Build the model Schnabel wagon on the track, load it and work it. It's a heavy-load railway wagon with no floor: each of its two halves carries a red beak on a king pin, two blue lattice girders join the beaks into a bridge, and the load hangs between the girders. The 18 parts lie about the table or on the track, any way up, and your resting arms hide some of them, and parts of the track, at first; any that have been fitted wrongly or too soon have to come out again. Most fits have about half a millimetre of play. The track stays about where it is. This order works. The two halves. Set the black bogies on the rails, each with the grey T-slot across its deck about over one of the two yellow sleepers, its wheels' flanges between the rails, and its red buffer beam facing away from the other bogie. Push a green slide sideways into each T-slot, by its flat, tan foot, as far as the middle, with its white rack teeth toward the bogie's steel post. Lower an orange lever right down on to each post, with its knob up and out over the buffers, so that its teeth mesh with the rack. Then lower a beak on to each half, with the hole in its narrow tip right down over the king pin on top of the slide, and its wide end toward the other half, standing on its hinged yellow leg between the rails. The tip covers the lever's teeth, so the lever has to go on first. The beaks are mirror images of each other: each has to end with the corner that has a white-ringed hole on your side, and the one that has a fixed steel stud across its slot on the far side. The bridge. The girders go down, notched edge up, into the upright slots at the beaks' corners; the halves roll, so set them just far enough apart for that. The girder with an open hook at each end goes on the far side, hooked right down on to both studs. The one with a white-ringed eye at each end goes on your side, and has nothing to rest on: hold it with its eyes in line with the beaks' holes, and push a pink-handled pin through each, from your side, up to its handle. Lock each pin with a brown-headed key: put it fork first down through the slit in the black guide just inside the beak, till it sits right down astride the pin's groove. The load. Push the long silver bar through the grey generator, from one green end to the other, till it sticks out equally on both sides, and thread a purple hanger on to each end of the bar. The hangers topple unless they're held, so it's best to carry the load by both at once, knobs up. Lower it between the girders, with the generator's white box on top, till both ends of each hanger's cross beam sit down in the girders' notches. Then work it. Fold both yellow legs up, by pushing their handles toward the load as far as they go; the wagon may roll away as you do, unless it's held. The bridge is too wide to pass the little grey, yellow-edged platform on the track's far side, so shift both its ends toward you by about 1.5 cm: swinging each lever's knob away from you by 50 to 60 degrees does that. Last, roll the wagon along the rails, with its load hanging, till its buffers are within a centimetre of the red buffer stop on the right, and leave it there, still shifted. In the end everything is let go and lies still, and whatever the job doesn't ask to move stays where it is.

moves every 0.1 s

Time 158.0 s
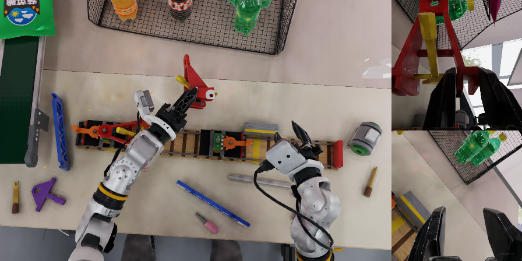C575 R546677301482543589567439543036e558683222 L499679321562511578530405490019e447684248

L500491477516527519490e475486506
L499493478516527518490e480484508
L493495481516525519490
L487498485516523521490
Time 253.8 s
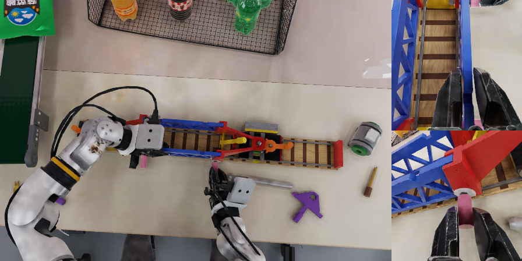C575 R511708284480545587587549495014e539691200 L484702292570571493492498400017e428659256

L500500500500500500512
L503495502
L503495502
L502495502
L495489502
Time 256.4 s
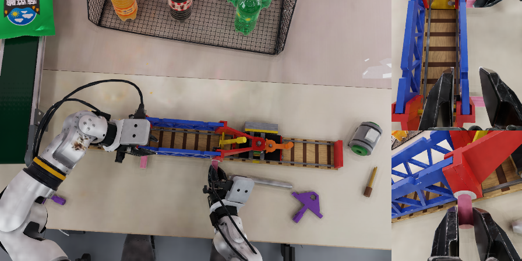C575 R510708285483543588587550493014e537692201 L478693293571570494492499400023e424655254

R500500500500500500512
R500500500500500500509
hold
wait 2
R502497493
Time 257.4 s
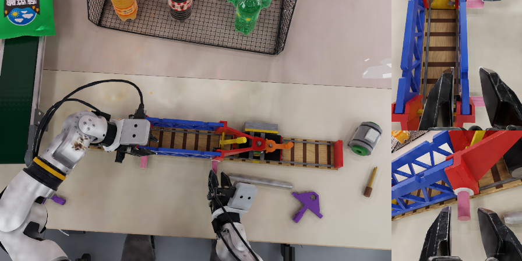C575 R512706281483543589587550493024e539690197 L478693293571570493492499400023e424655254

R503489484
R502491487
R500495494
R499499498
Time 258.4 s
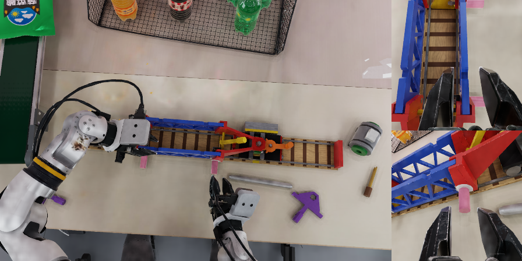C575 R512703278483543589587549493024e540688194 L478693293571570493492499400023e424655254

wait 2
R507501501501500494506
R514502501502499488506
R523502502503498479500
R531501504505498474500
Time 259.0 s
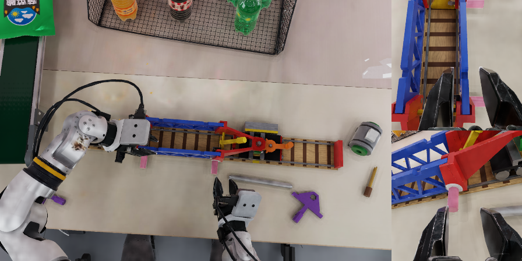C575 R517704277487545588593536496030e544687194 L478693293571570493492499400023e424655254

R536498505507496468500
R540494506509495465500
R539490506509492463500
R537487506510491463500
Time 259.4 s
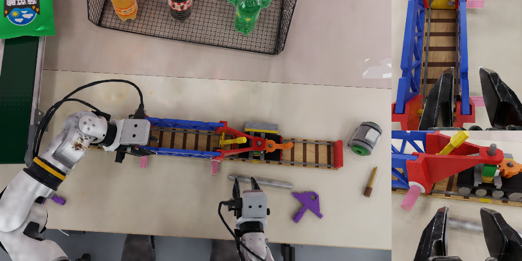C575 R529703278496541591600495507030e554681195 L478693293571570493492499400023e424655254

R533486505510488464500
R531484506510487464500
R529485506509485464500
R527485506509484465500
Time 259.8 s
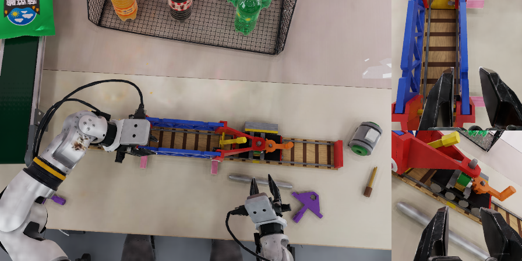C575 R538700278494537593586455523030e564670196 L478693293571570493492499400023e424655254

R525487504508482466500
R524487505508481466500
R522489504506480466500
R522490503506479466500
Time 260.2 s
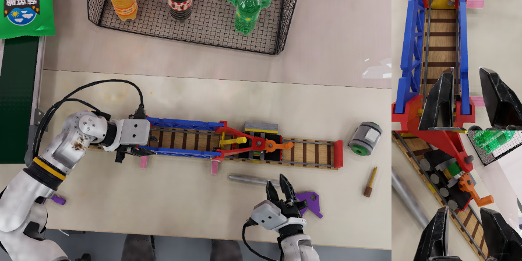C575 R544698277487537592559429537030e570659197 L478693293571570493492499400023e424655254

R522494502504478466500
R523496502503478466500
R526499501501477466500
R528501500499478466500
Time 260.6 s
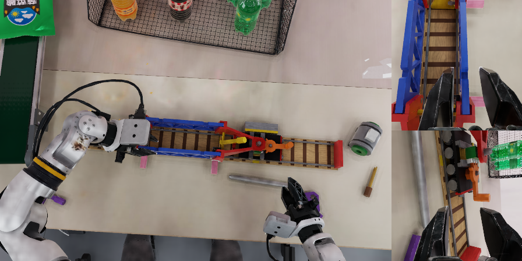C575 R551699275478546586517415550030e572646201 L478693293571570493492499400023e424655254

R532503500498478466500
R535503500497478466500
R541504500496478466500
R545505499494479466500
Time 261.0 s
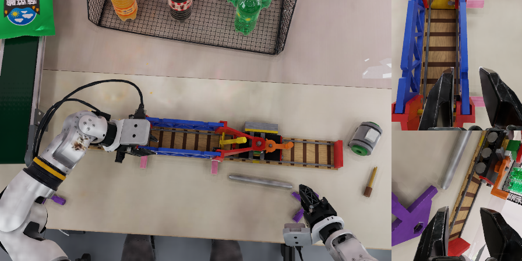C575 R561703271476565572465425556030e573639206 L478693293571570493492499400023e424655254

R550505499493481465500
R554504498492482465500
R559502499491484464500
R563500499490485464500
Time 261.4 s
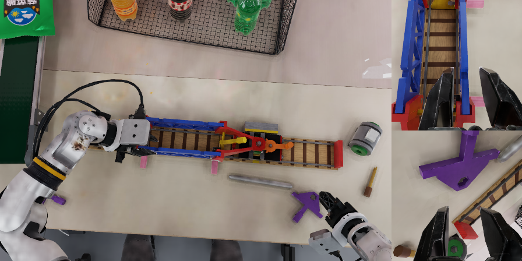C575 R577707267488581557429453552030e572636210 L478693293571570493492499400023e424655254

R561496501490488466500
R558494501491490469500
R551491503494493474500
R546489504495495478500
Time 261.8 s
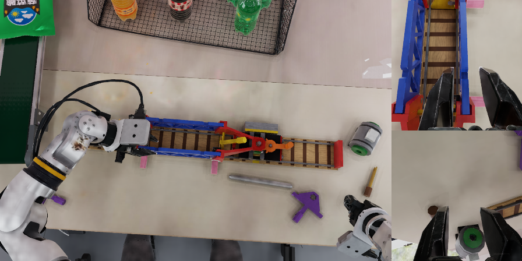C575 R592707266508589545412485545030e572634215 L478693293571570493492499400023e424655254

R536490504497497483500
R530491503498498486500
R521491504500500491500
R516491506502500494500
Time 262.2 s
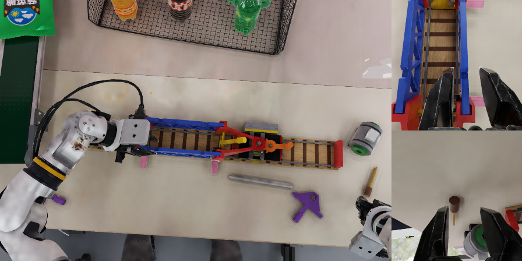C575 R598707265516590541409497542030e572634218 L478693293571570493492499400023e424655254

R512492506503501496500
R511492506503501496500
R510492507503501497500
R509492506503501497500
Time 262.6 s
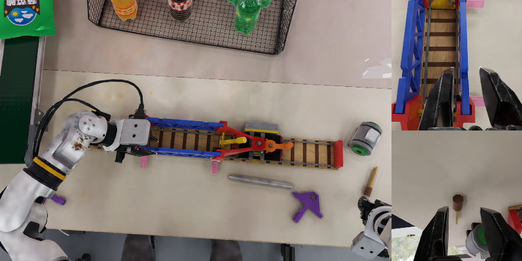C575 R599706265518589541409499542030e572634218 L478693293571570493492499400023e424655254

R508493506502501497500
R504495505
R503497502
R501498501
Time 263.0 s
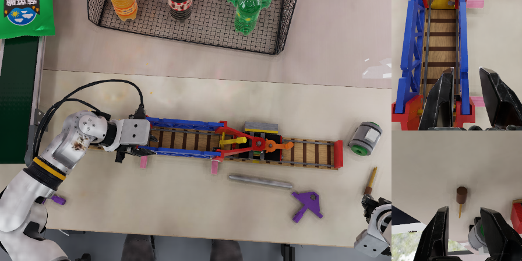C575 R601705266520588543409500542030e572633218 L478693293571570493492499400023e424655254

hold
hold
hold
hold
R502512506501500501500
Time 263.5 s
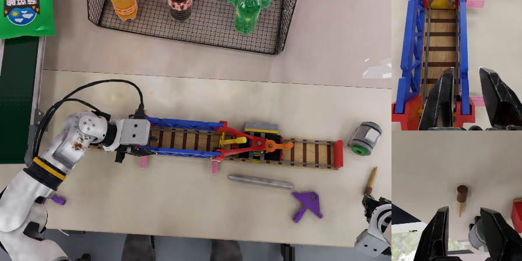C575 R601705266520588542409500542030e571634219 L478693293571570493492499400023e424655254

R505521511502499501500
R507518509503501501500
R510509506504503500500
R508505507504503500500
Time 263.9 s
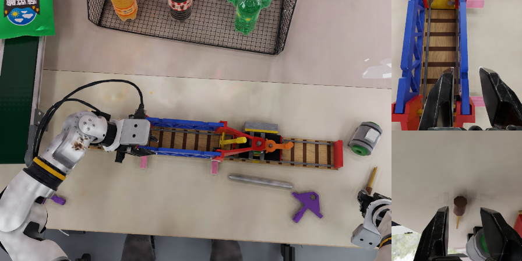C575 R601712269518588543408499540030e569635230 L478693293571570493492499400023e424655254

R508508504
R508507505502502499500
R507503505502502499500
R505499503
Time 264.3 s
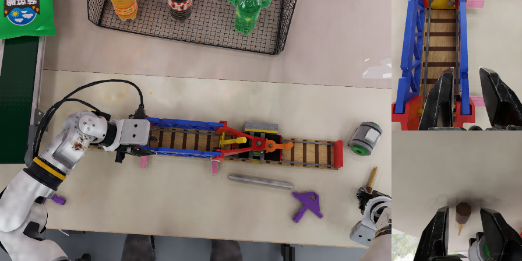C575 R602714271519588544409500540030e568638233 L478693293571570493492499400023e424655254

R502499500501501500470
R503500497500501500470
R504500497500501500484
R505500496499501499486
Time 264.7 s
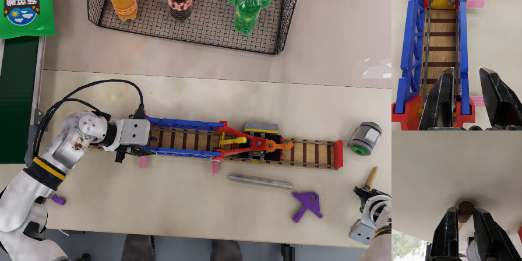C575 R602714272518588545409499540014e568638233 L478693293571570493492499400023e424655254

R504500496499501499487
R503500497500501500487
R502487498
R502475498
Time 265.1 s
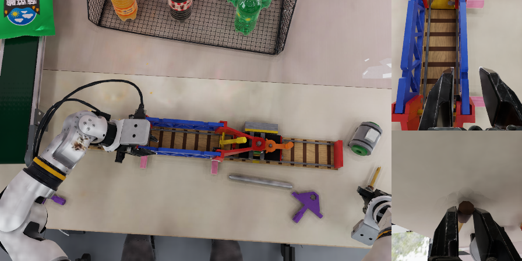C575 R603711272519586547409497542014e568637232 L478693293571570493492499400023e424655254

R499481498
R496498494495499500490
R497504495496499499490
R497501500
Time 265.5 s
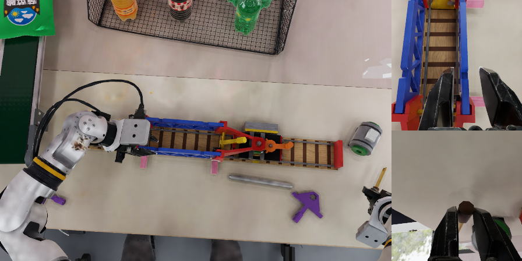C575 R604708271520588544410498543014e569634229 L478693293571570493492499400023e424655254

R497500502
R498500502
R498500502
R498500503
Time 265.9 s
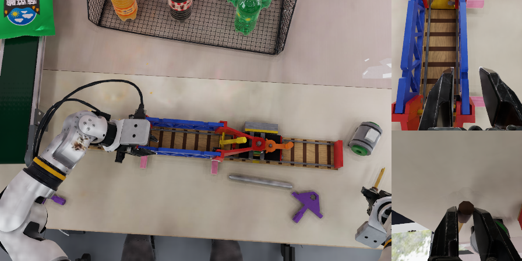C575 R603708270519588544409499542014e569634228 L478693293571570493492499400023e424655254

R499499503
R500499502
hold
hold
R501488500
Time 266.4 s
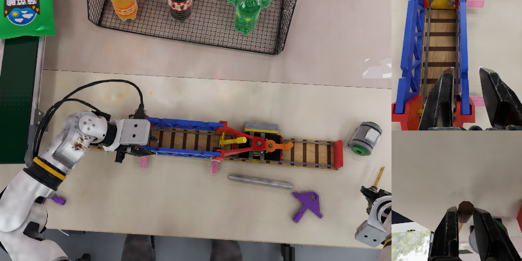C575 R603707271519587545409499542014e569634227 L478693293571570493492499400023e424655254

R501477500
R504465501502503500490
R507462498502506499490
R515453504509513498490
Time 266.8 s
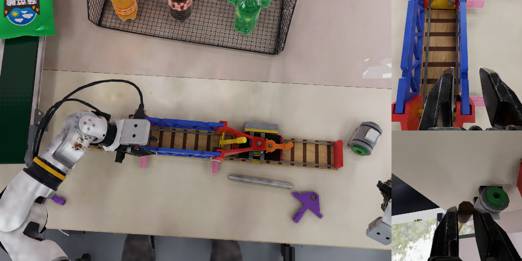C575 R606693273524583551413495549014e571633218 L478693293571570493492499400023e424655254

R520447511515518497490
R525448510519524499490
R525448512522526500490
R519458508523528506490
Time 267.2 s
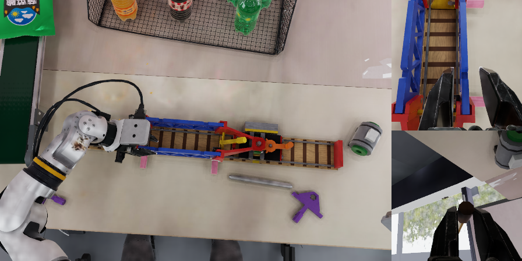C575 R616677274542571557431484571014e573638212 L478693293571570493492499400023e424655254

R515463508523528509490
R510475504521528513490
R504481505521527516490
R495492505518525520490
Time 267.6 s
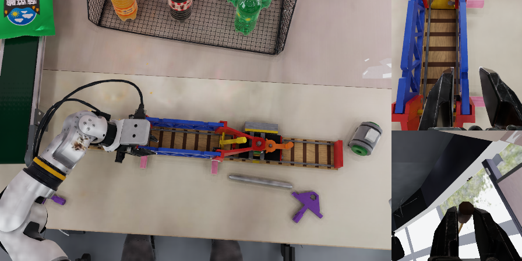C575 R622671273554564555460461583014e573641209 L478693293571570493492499400023e424655254

R488499508517523523490
R477509511513521527490
R469515514512519531490
R455518520509514534490
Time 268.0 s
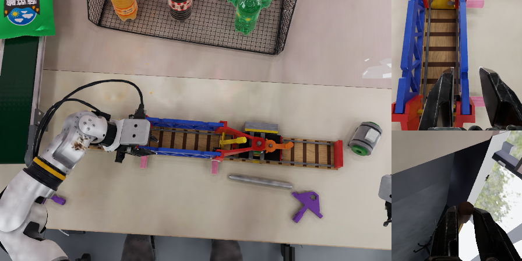C575 R616675276547571552505439579014e574645209 L478693293571570493492499400023e424655254

R447519522507511536490
R438517525504506536490
R434514527502503535490
R430510526500499534490
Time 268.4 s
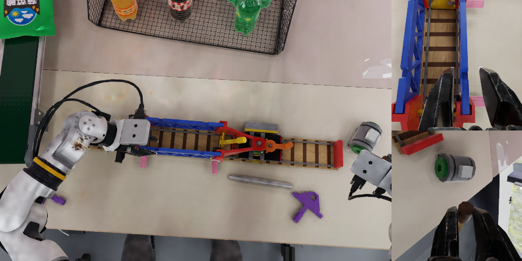C575 R599680285523581555534441573014e574646213 L478693293571570493492499400023e424655254

R428508524499496533490
R426503520497493531490
R425499518496490529490
R425497512495488527490
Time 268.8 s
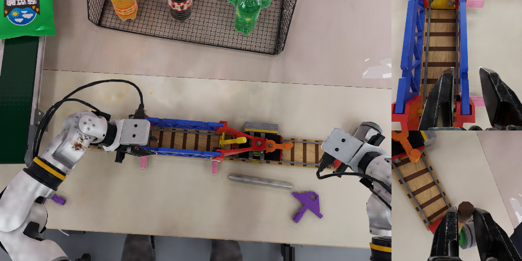C575 R571681296483582555551460576014e574649223 L478693293571570493492499400023e424655254

R427491510495486525490
R428485506495484523490
R428481504496483523490
R429477498496481521490
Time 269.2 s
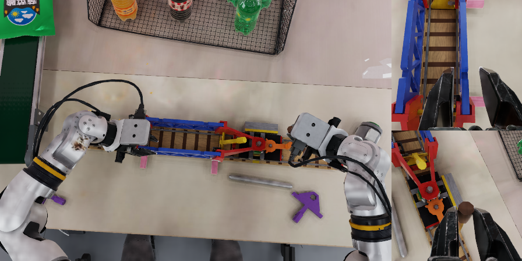C575 R545677300450574545545478587014e571653233 L478693293571570493492499400023e424655254

R429474494496479520490
R431472489496476519490
R431472484496474518490
R441486481497476515490
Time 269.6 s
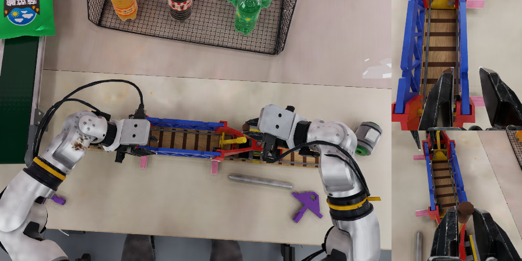C575 R521670297424561524523492597014e566657242 L478693293571570493492499400023e424655254

R453499481498479512490
R472514487500486508490
R485520493502492505490
R496518498503497502490
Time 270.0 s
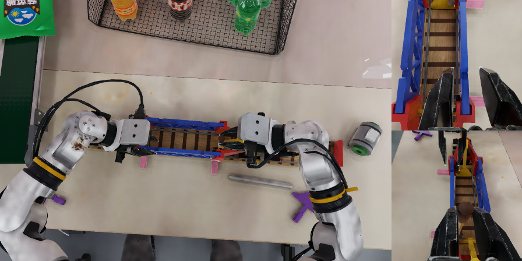C575 R511675293416554509509498600014e563662245 L478693293571570493492499400023e424655254

R498512500504498500490
R498503501504499500490
R498497500504499500490
R498494500503499501490
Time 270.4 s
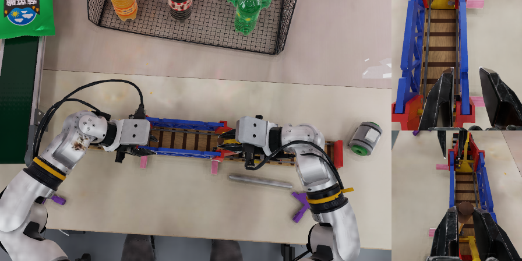C575 R511680293417554509509497600014e563664244 L478693293571570493492499400023e424655254

R498493500503499501490
R498493500503499501490
R498493500503499501490
R499493500503499500490
R499495500
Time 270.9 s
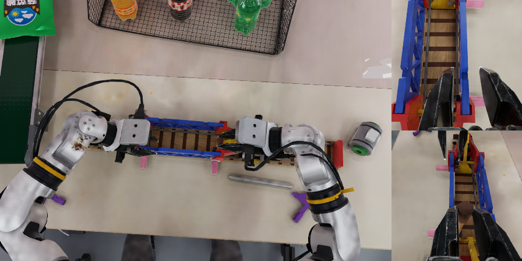C575 R511679293416554509508496600014e563664244 L478693293571570493492499400023e424655254

R499496500
R500497501
hold
hold
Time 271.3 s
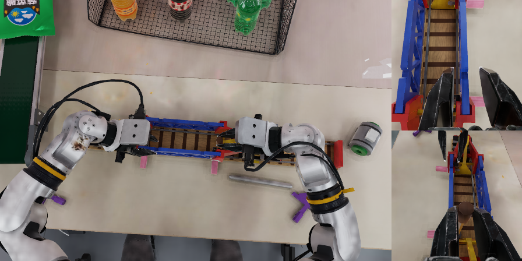C575 R511679293416554510508494600014e563664244 L478693293571570493492499400023e424655254

hold
hold
R501501501
R502502501499500501490
R502501501
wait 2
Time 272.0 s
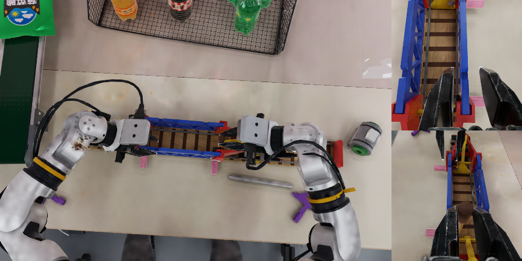C575 R512679294416554510509495599014e563664244 L478693293571570493492499400023e424655254

hold
hold
R499503500
R499504500
R500506500
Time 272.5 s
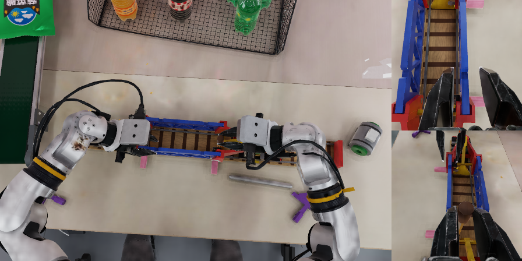C575 R511679294416553510508494599014e562664244 L478693293571570493492499400023e424655254

R500507499
R500508499
R500508499
R500509499
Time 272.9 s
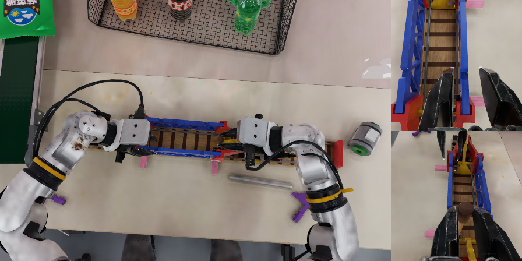C575 R511680294416553510508495600014e562665244 L478693293571570493492499400023e424655254

R500509499
R500508499e503498498
R500508499e503497498
R499507499
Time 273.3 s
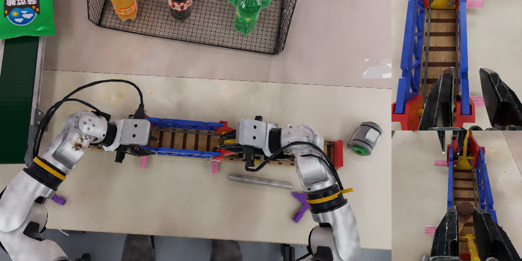C575 R511683294416554510508495600014e563665243 L478693293571570493492499400023e424655254

R498505499
R499507500
R499509499
R499510499
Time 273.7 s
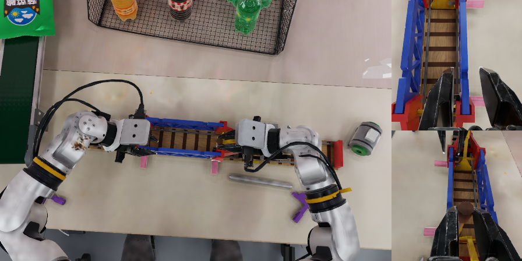C575 R511684294416553510507494600014e562665243 L478693293571570493492499400023e424655254

R500512499
R501514499
R500500500500500500490
R500500500
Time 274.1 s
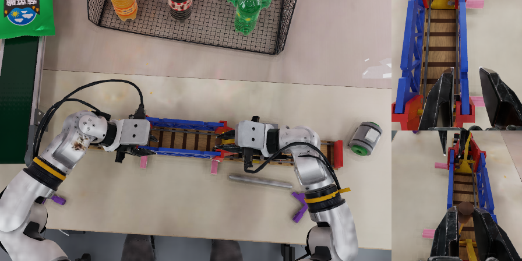C575 R510684294415551509506492600014e562666243 L478693293571570493492499400023e424655254

hold
hold
hold
R501498500
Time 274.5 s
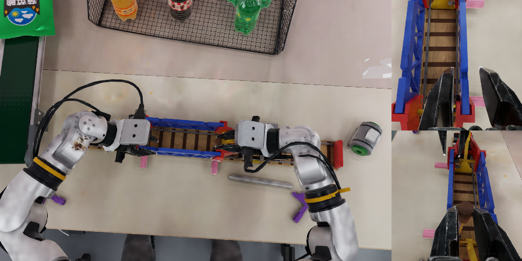C575 R510684294415552509507493600014e562665243 L478693293571570493492499400023e424655254

R501494500
R500490500
R499488499
R498490499
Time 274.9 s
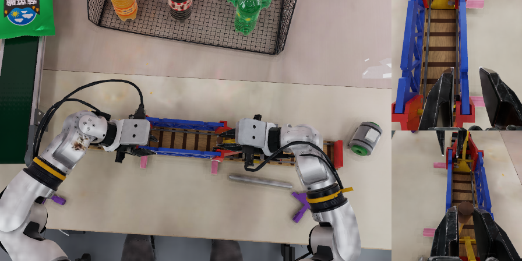C575 R511682294416553510508493599014e563664244 L478693293571570493492499400023e424655254

R498494499
R498496499
R499497499
R498497499
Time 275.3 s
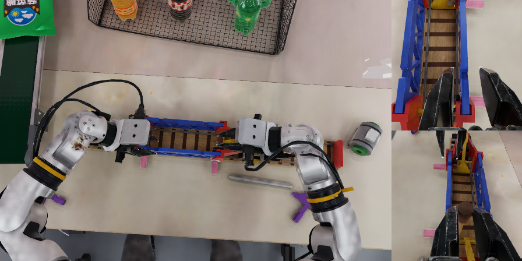C575 R511681294416553510508493599014e563664244 L478693293571570493492499400023e424655254

R499498499
hold
hold
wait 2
R500491500501502501490
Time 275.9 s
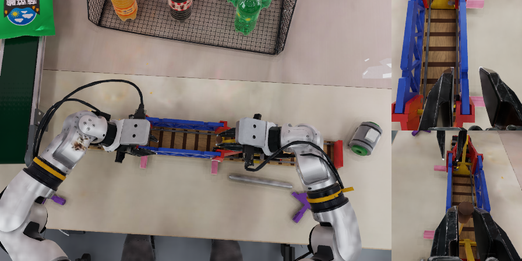C575 R511680294415552510507493599014e563664243 L478693293571570493492499400023e424655254

R499482499501504501490
R499486499500507502490
R498496499500510502490
R498506499500508502490
